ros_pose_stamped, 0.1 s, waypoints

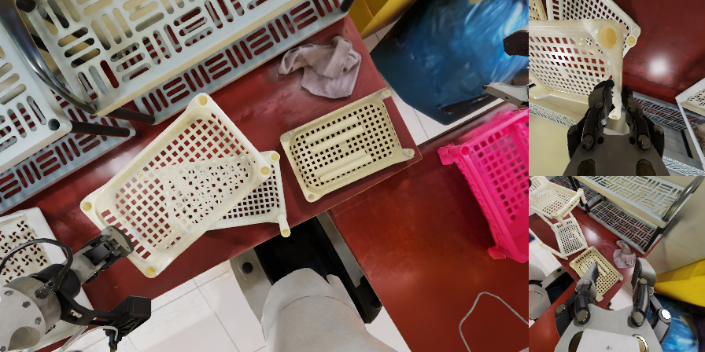R 339 -414 362, 66 58 -47, 66 -75 0, 61. L 359 228 264, 6 -24 -97, -23 94 -25, 13. Camera 384 -79 733, -9 4 -100, -46 -89 0
right_pose: {position: {x: 0.3388, y: -0.4140, z: 0.3617}, orientation: {x: -0.802, y: -0.304, z: -0.482, w: 0.182}}
right_gripper: {position: 0.0607}
left_pose: {position: {x: 0.3594, y: 0.2277, z: 0.2644}, orientation: {x: -0.118, y: 0.985, z: -0.125, w: 0.018}}
left_gripper: {position: 0.0125}

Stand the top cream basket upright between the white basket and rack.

right_pose: {position: {x: 0.3396, y: -0.4136, z: 0.3614}, orientation: {x: -0.802, y: -0.302, z: -0.482, w: 0.182}}
right_gripper: {position: 0.0598}
left_pose: {position: {x: 0.3481, y: 0.2621, z: 0.2653}, orientation: {x: -0.161, y: 0.979, z: -0.125, w: 0.023}}
left_gripper: {position: 0.0000}
